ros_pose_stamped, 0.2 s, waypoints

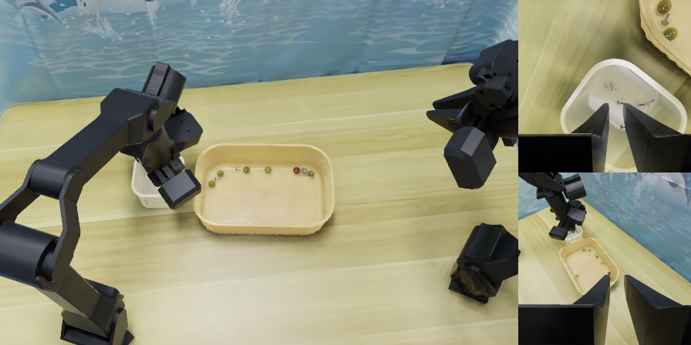R 120 -186 374, 55 57 -61, 72 -69 1, 13. L 269 190 68, 18 0 -98, -87 -46 -16, 12. Camera -226 89 935, 47 -7 -88, -16 -99 -1
right_pose: {position: {x: 0.1200, y: -0.1856, z: 0.3737}, orientation: {x: -0.825, y: -0.352, z: -0.409, w: 0.170}}
right_gripper: {position: 0.0128}
left_pose: {position: {x: 0.2688, y: 0.1904, z: 0.0682}, orientation: {x: -0.850, y: 0.518, z: -0.077, w: 0.047}}
left_gripper: {position: 0.0124}

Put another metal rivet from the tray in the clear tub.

right_pose: {position: {x: 0.1237, y: -0.1822, z: 0.3705}, orientation: {x: -0.829, y: -0.352, z: -0.400, w: 0.168}}
right_gripper: {position: 0.0142}
left_pose: {position: {x: 0.2665, y: 0.1908, z: 0.0810}, orientation: {x: -0.852, y: 0.515, z: -0.077, w: 0.048}}
